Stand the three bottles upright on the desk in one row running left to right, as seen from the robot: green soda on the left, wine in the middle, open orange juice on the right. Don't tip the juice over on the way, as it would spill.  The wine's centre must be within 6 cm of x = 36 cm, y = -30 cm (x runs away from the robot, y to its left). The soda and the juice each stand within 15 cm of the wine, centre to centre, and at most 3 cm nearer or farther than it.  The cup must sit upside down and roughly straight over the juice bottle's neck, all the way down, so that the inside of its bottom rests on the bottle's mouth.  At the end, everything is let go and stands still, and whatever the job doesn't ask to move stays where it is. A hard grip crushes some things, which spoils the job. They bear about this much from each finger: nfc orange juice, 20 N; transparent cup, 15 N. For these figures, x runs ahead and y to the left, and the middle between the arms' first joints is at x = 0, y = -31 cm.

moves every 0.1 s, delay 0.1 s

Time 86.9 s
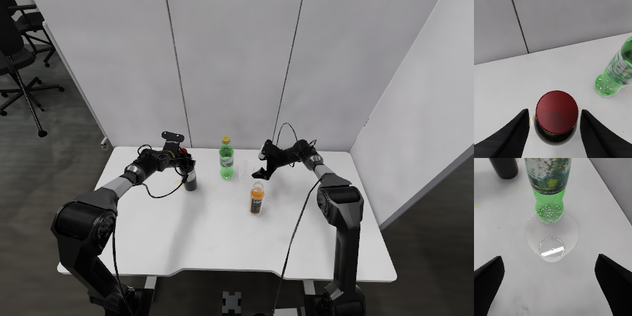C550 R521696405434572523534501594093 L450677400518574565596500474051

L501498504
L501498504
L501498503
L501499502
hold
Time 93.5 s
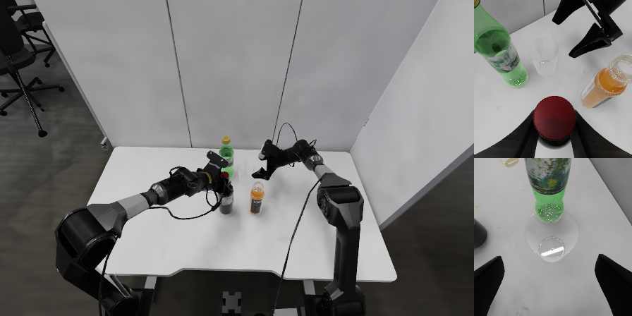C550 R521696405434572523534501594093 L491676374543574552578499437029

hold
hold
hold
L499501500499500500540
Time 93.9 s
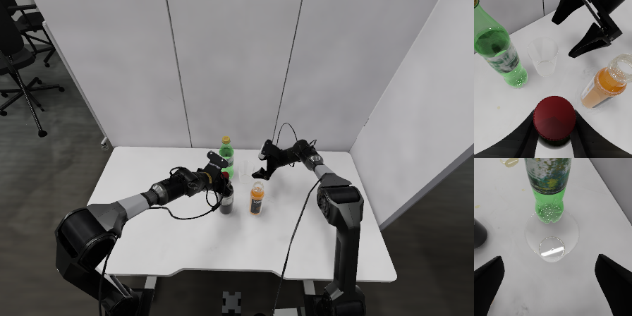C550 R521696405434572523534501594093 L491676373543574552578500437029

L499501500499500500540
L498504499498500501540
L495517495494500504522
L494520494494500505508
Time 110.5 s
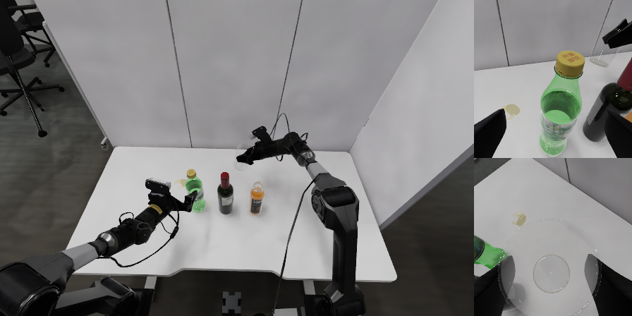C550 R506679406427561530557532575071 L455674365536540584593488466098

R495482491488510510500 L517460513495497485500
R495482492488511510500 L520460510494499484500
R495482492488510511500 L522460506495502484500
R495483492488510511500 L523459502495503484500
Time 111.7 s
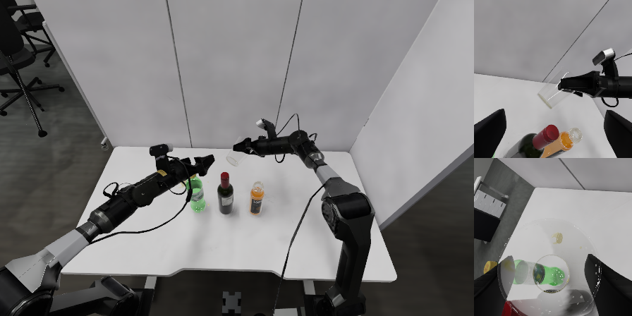C550 R503662398419548533559569542071 L473640369557531576576444466098

R499486495489509509500 L520460488500509489500
R499489497492507507500 L515469491501507492500
R499489496492507508500 L514469489501507491500
R499488495490508509500 L515467487500508490500
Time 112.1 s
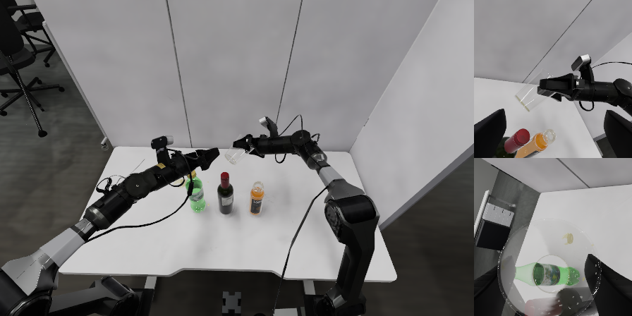C550 R503657396418545534555577531071 L479630366566526571567437461098

R499486494489509510500 L518459483501510489500
R499490497492507507500 L514468487501507492500
R499490497492507507500 L512468485502508493500
R499489496490507508500 L512466483502509492500
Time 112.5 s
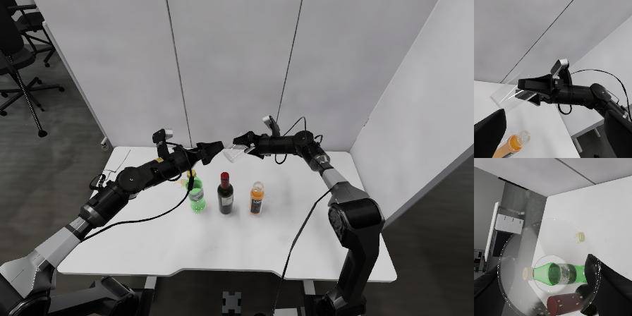C550 R503652394416541536550584521071 L483620362573519566558431456098

R500487494488508510500 L515460479502510490500
R500491496491506508500 L510469484502508492500
R500488494489507510500 L506482490501504495500
R500484492486509512500 L502492495
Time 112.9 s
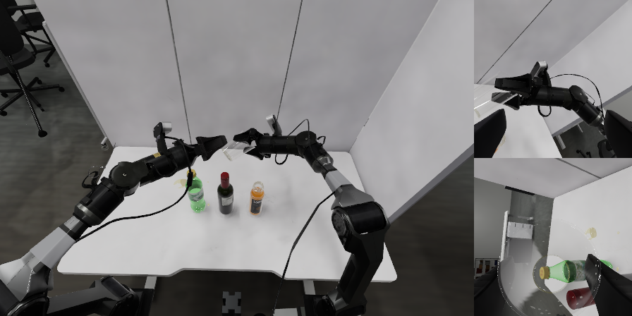C550 R502648391415537537543590508071 L487610357580511559547427451098

R501479489482511515500 L501495498
R501477488481511516500 L500496498
R501478487481510516500 L500496498
R501479487481510516500 L500496499
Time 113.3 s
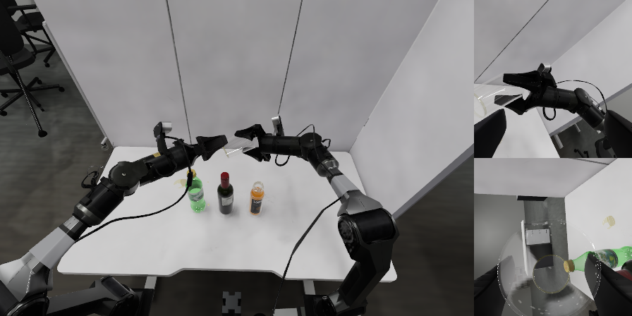C550 R502639386413530540527595487071 L487610357580511559547427451098

R502480487480509516500 L500497499
R503480487480509517500 L500498499
R503481486480508517500
R503482486480508517500
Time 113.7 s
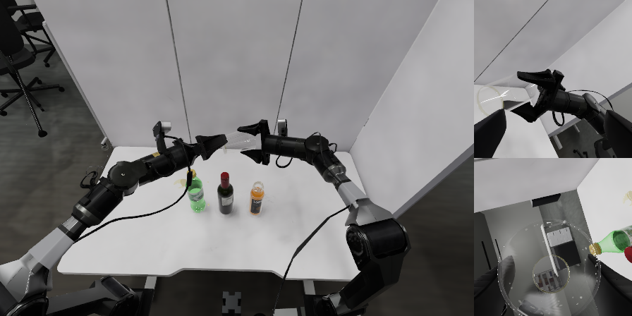C550 R503632381412523542508594466071 L487609357580510559546426450098

R504482486479508517500
R504483486479507517500
R504484486479506517500
R504485486479506516500
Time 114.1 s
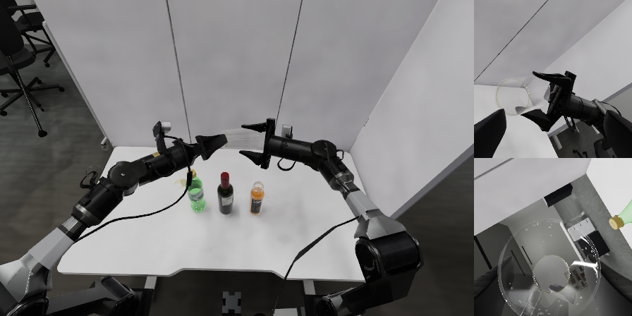C550 R504625375411515544488584447071 L487609357580510559546426450098

R503491492485505511500
R503492494487504511500
R504493494487504510500
R504494494487504511500
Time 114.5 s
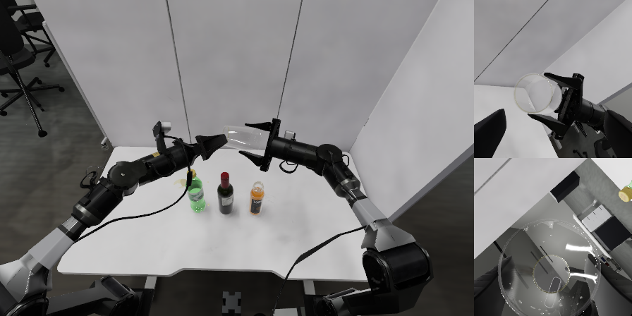C550 R504620371411510545476573436071 L487609357580510559546426450098

R503496497490503508500
R502498498492502506500
R502499498492502506500
R503499497491502506500
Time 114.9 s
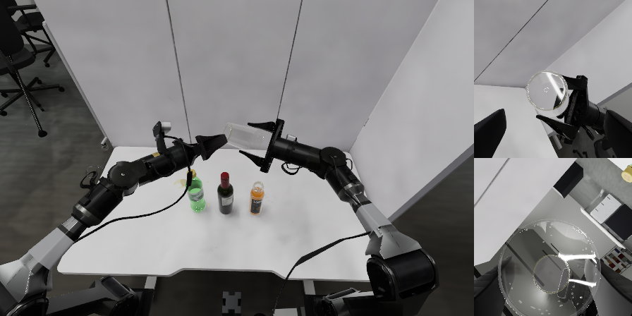C550 R505618368411507546470565431071 L487609357580510559546426450098

R503498497491503507500
R503497497491503507500
R502498499492503506500
R501501502494502504500
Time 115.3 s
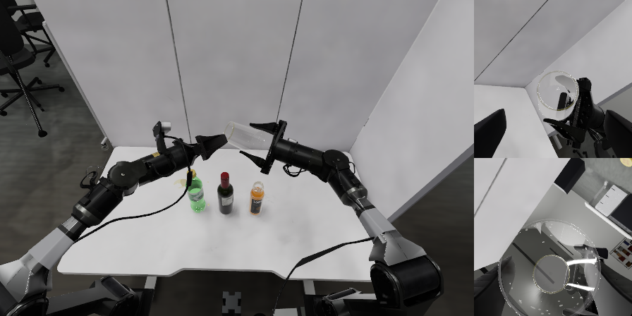C550 R506615366411504546464558427071 L487609357580510559546426450098

R501503503496502502500
R501505504497502501500
R501505504
R501504504
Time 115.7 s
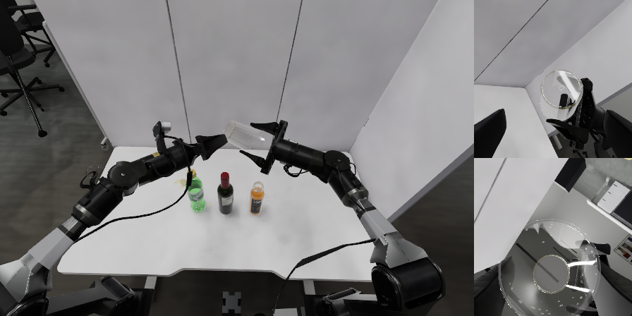C550 R506615366412504547463556426071 L487609357580510559546426450098

R500503503
R500502502
R500502501
hold
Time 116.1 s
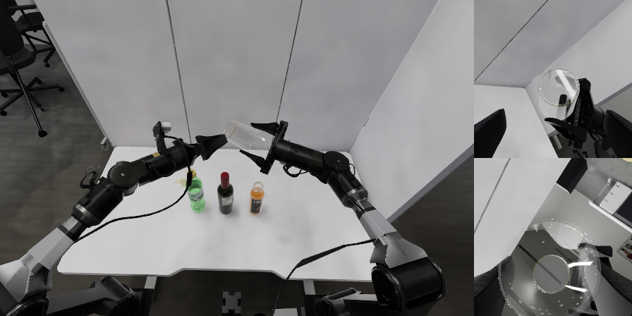C550 R506616367413504548462555426071 L487609357580510559546426450098

hold
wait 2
L507501504500500500495
L514501508500500500495
L521502516500500500495
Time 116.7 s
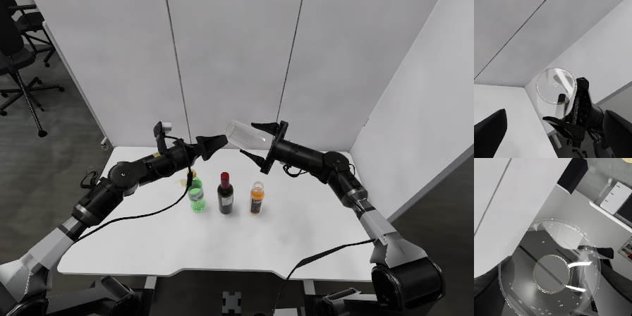C550 R506616367413504549461555426071 L489609356581510557545426449094

L523504522500499501495
L521505522501498501495
L513504517501498501495
L510503515501497501495
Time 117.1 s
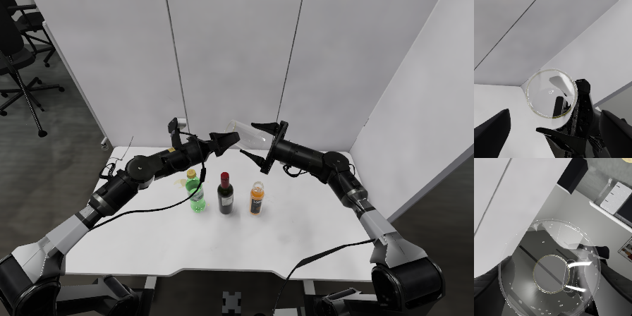C550 R506616367413504549461555426071 L496610361582511557545426450087

L510501514501498501495
L510502514501498500495
L508503513501498500495
L507503512501498501495
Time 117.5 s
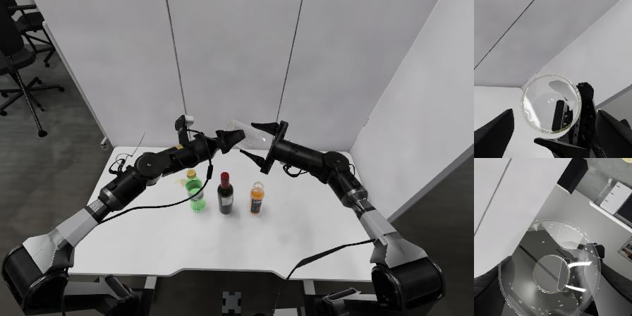C550 R506616367413504549461555426071 L499610363582511557545426450080

L507502511501498501495
L507501511501498500495
L507502511501498500495
L504502510501498500495
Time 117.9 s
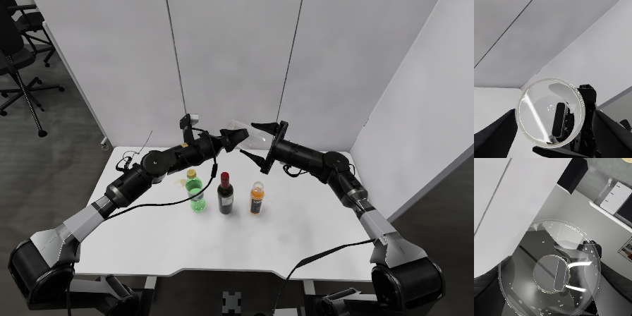C550 R506616367413504549461555426071 L502610364582511557545426449074

L502502508501498501495
L501501506501498501495
L500501506501498500495
L500500506501498500495
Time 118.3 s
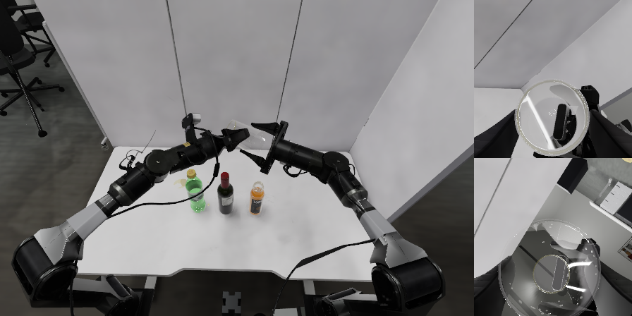C550 R506616367413504549461555426071 L502611365581511557546427450066

L500500505501498500495
L500500504500499500495
L500500502500499500495
L500500502500499500495
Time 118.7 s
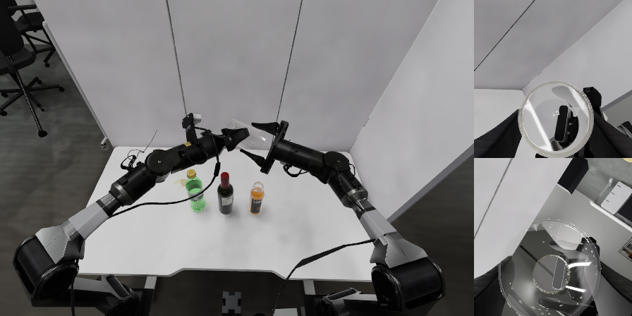C550 R507616367413504549461554426071 L503611366581511558546427450061

L499500502500499500495
L499500502500499500507
hold
hold
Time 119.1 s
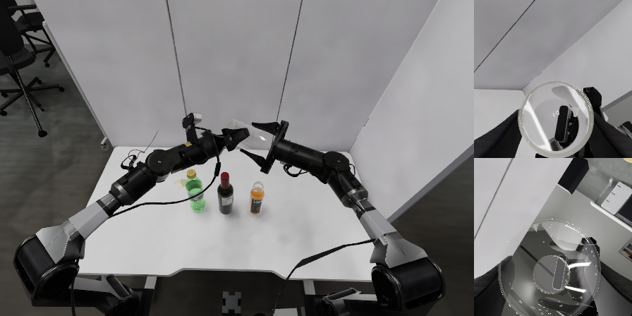C550 R507616367413504549461554426071 L503611366581511558546427450061

R499500499500499500529
R499500499500499500529
R499500500500499500517
hold
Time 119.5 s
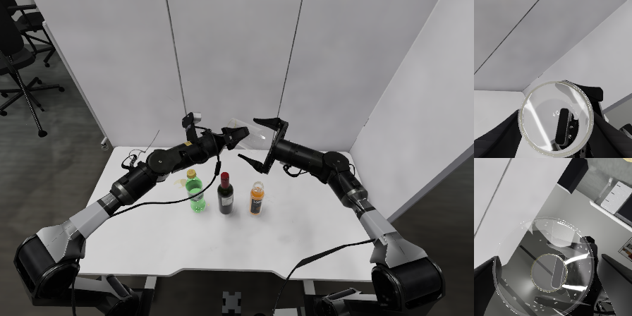C550 R506616367413504548461554426099 L502611367580511559546427450061

L500501498
hold
hold
R508498499
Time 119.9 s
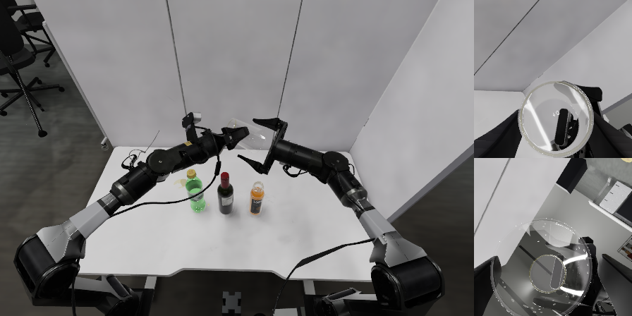C550 R506616367412504548462554425099 L502611367580511559547427450061

R516497497
R527496491501501500500
R536495486
R540495481501502501500 L510505496500505503500
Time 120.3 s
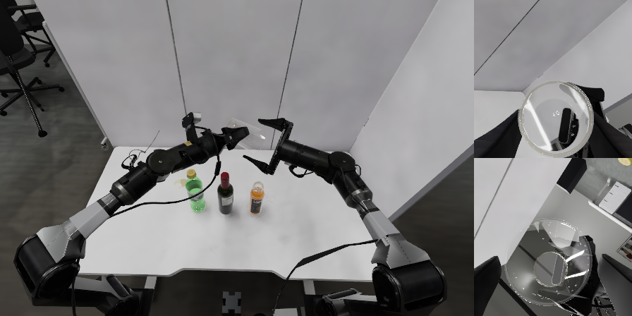C550 R511616366412504548462555426099 L502611367580511559547427450061

R540495478 L519510493499508507500
R538497475499502501500 L529517490499511511500
R537498473499503500500 L535524488498513514500
R536495474499506500500 L535530489497512517500
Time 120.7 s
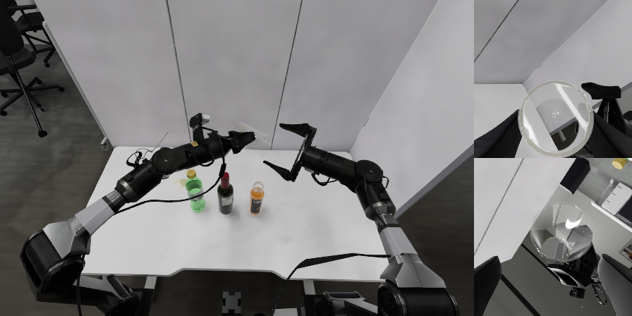C550 R526614358414503551459555427099 L509615364584519551548431446061

R535491476500510501500 L533533489497511518500
R535488477500514501500 L528536492496509520500
R535486477500518502500 L525538494497507521500
R523491484499513501500 L521540497497505523500
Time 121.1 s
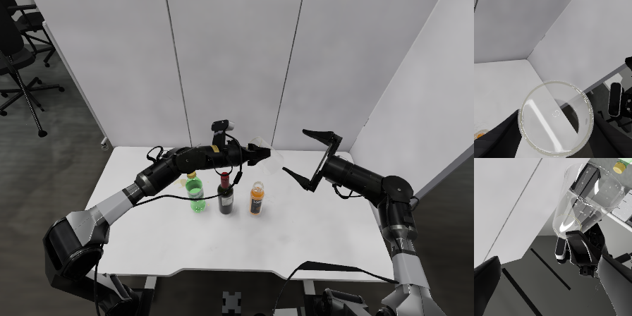C550 R538610351422503562450556434099 L519627361583539540556441442061

R511496491499507501500 L518542499497503524500
R504500497 L512542504498499524500
R502501499 L508541508499496524500
L503536512501493524500
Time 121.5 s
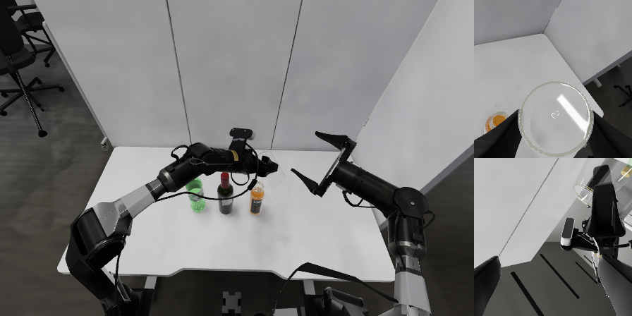C550 R540609349425503566446556437099 L523640361570561538569457442061

L500532515503491523500
L496527517505488521500
L494522519507486520500
L493518520508484518500
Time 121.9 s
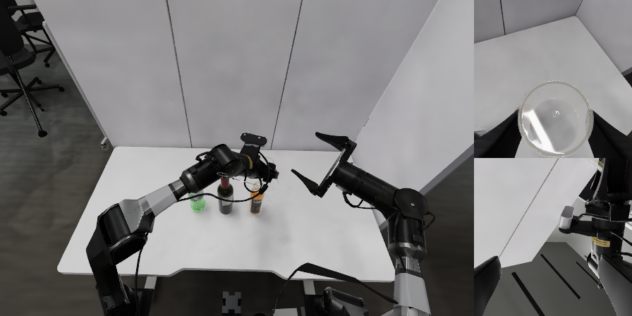C550 R541609348425503567446555437099 L523650366547574548583480449061

L493515520509483515500
L494510514507488510500
L496510509506492506500
L498509506504495503500
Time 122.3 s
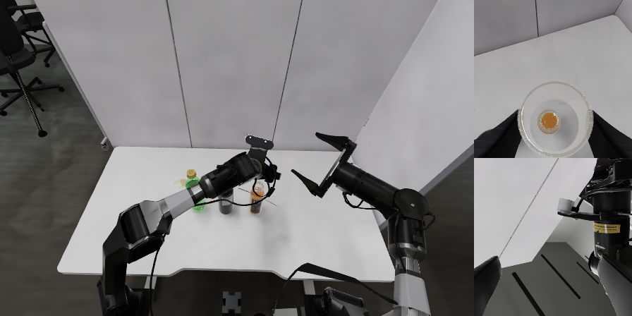C550 R541609348426503567446555437099 L520655371529575560592496460061

L500510504503496502500
L501512503502497502500
L502513502502498502500
L503513502502498502500
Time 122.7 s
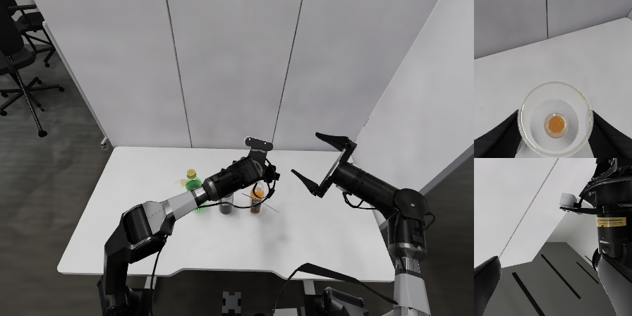C550 R541609348426503567446555437099 L519657372525574563593499465061

L503512502502499502500
L504510502502499501500
L504507501
L505504500
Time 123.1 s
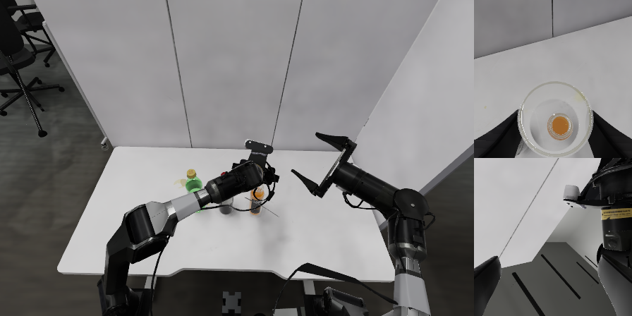C550 R541609348426503567446555437099 L519660373521574564595502467061

L505503499
L505503499
L504503500
L503503500
